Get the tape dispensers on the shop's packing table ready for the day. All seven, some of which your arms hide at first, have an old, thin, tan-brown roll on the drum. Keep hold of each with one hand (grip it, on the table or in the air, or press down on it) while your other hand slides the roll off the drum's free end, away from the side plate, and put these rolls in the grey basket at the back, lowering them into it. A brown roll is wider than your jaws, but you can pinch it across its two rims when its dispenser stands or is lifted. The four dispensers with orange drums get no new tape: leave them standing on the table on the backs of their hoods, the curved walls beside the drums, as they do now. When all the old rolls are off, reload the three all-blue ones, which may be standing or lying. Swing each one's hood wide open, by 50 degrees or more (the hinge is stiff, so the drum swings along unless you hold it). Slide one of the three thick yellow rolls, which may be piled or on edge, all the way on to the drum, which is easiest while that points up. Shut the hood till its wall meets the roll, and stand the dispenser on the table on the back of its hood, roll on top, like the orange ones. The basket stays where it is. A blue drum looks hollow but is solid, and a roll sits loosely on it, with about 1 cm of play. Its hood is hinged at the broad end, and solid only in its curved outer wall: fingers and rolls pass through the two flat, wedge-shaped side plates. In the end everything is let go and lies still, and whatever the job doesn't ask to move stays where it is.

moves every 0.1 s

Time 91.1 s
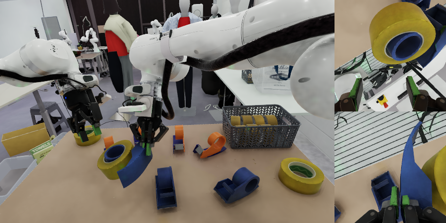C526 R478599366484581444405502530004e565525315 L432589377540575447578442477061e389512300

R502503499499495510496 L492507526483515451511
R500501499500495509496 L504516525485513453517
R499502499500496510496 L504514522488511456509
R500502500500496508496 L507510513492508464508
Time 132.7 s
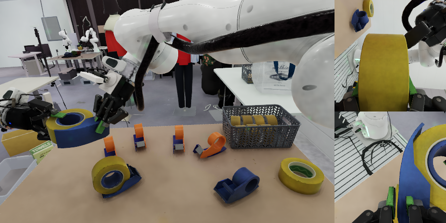C526 R442575369445571456424479562012e561524310 L418573375598518488518402497054e384508282

hold
hold
hold
hold
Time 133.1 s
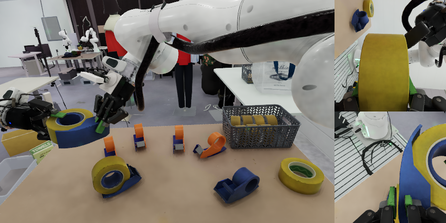C526 R443575369444571456424479562011e561524310 L418573375598518488518402497054e384508282

hold
hold
hold
hold
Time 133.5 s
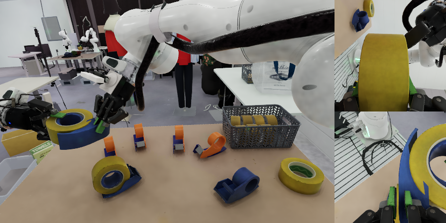C526 R443575369445571456424479562011e561523310 L418573375598518488518402497054e383508282

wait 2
R508491506
R515481512
R530477517500501499500 L487501504511498504490
R538481516500502498500 L473502509522497509490
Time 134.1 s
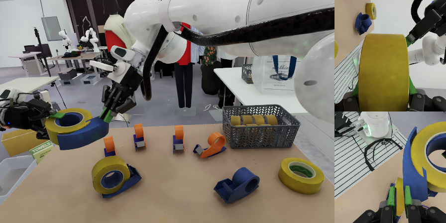C526 R451569374445571457425479563011e565522310 L415574376597523491522403487054e384508281

R550500507500504496511 L458501511530496515490
R559515499500505494511 L455501510534497517490
R564525494500506493516 L453503513536498519490
R562523496501507494508 L454504512535499519490
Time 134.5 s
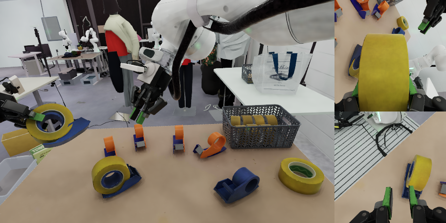C526 R475574375448576460428486568026e574515300 L395574382588546513544430444054e387508271

R561522498501507495514 L460504511530500518490
R561523497501507495508 L466505509526500516490
R561522497501507495514 L464516510527502518490
R561522497501507494507 L459527512529502520490
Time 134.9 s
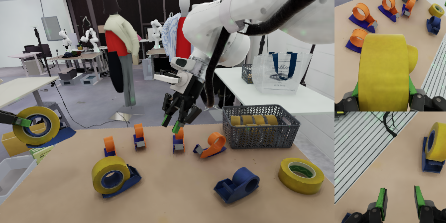C526 R501583374450580466435491575042e583510289 L379578387575558533556472422054e388508266

R562522497501507494513 L469545508521501515490
R562522497501506495507 L483554505513500509490
R561521498501507495515 L492560504508501506490
R561521498501507495511 L491559506507500505490
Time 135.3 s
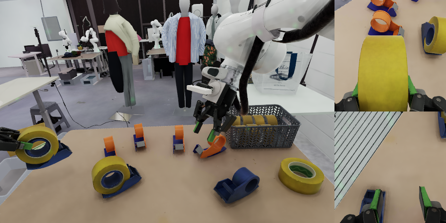C526 R526591373454584471442496581055e588509280 L371601389567561543557494418054e386508269

R561522497501507495515 L494550504505500503490
R561522497501507495508 L495543503504500502490
R559527498501507496512 L498529502503500502490
R555531498502507496505 L499522501
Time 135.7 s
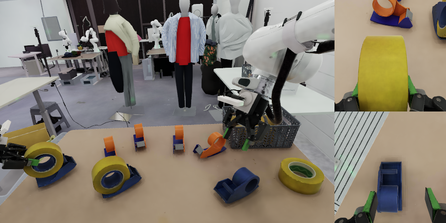C526 R551602372457587476450499587070e592508274 L370617390565561545557499418054e381508279

R549540498502506496507 L501518500
R544544498501505497500 L500519500
R530536498501503498500 L499518501
R520527501501502499500 L500515501
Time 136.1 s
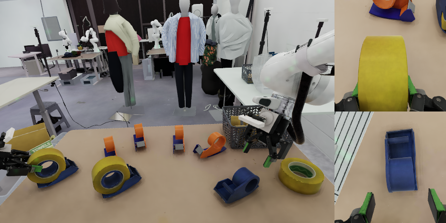C526 R567617371459589480456500590075e593508274 L370625390565560546557500418054e379508284

R506510501 L500507501500500500525
R502503500 L500503500500500500525
L500501499500500500525
L500502499500500501517
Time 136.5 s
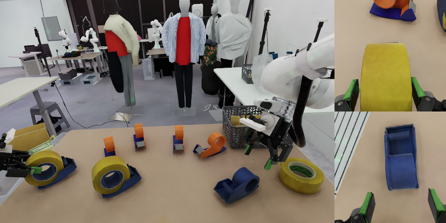C526 R568619371460589481456500590075e593508275 L370625390566560546558500418074e379508284

L490493491500500501508
L480483484
L475477479
L478479480
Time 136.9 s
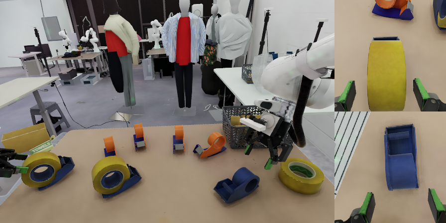C526 R568619371460589481456500590075e593509275 L362618385565560547558500418078e380508279

L489492490
L497499497
L502503500
L501502500
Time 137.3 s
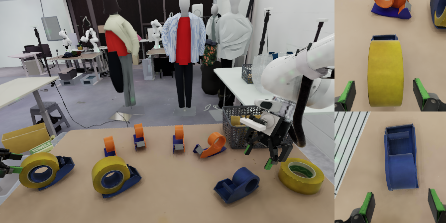C526 R568619371460589481456500590075e593509275 L360617383565560546557500418078e380508277

hold
hold
R495508498501501497500 L509488504499500499492
R490516496502501495500 L517474508498501497492
R485523493503500493500 L533458516496502495482
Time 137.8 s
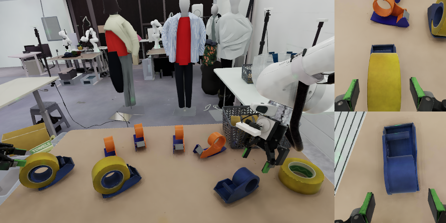C526 R566623370464592483457500590075e593508274 L365609386567559544557497418068e382508274

R486524493503501493500 L541455520494503494487
R489520494503501494500 L552462526493503493479
R489518495503501495500 L555470529492503492489
R494509498502500497460 L558481531492503491481
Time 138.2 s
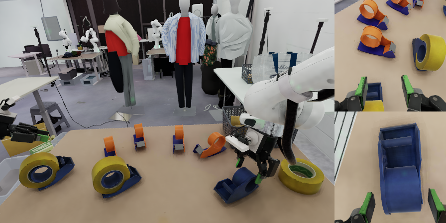C526 R561631368471595487458500591073e592508274 L387594396575555535552482417047e384508274

R498503499501500499460 L559485533492504491490
R501499500500500500460 L560488533492503491484
R501499500499500501460 L560487533492503491492
R500500500499500500460 L560486533493503491488
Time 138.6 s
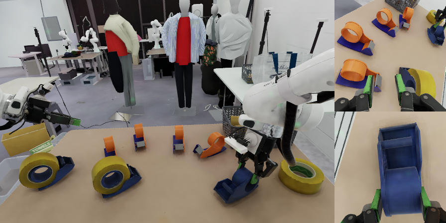C526 R561631368472595487458500591051e592508273 L413589408584548525545466417029e384508285

R500500500500500500460 L559487534492504491500
R499486502500500500460 L559487533492504491494
R498471502501500500460 L559486534492504491500
R492449506503499501490 L560486533492503491500
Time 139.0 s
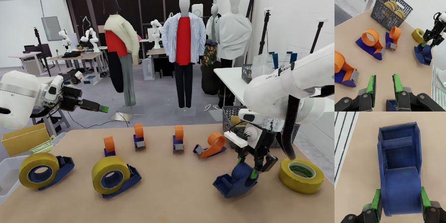C526 R560623369471595488457498590051e592509270 L439583421591539515535451420023e385511300

R487439508505498501490 L559487533492503491500
R481438513506498502490 L544490526495503493500
R478441516507497502490 L530493519497502495500
R470450523511496502490 L511496508
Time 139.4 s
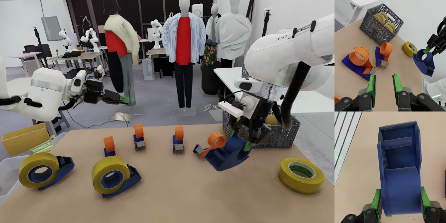C526 R552598376469595498454487588051e594509262 L456579430594532510527442423023e387515311

R461456528514495502490 L504498502
R453470535517495503490
R451480539518495503490
R449487542519494503490
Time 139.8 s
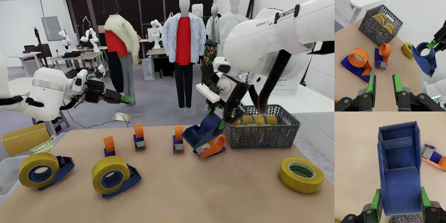C526 R533586391465592519448464577051e592509265 L456579431594531509527442423023e387516312

R448486541519494502490
R449483541519494502490
R449484541520494501490
R449485542520495500490
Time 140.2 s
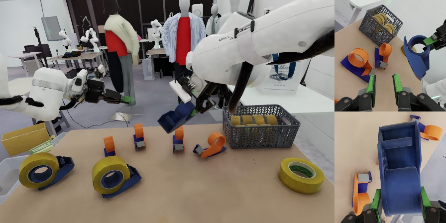C526 R512579407461582541442443558051e587509276 L456579430594531509527442423023e387516312

R448485541520495500490
R450485541519496499490
R451485541519496499490
R463489531515498499490
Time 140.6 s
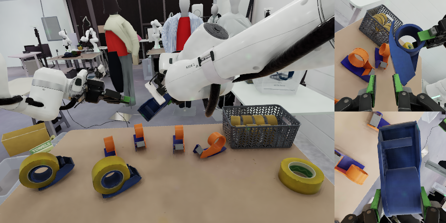C526 R492573423458569559438431537051e579511289 L456579430594531509527442423023e387516312

R475491522511499500490
R491494509505500499490
R497497503
hold
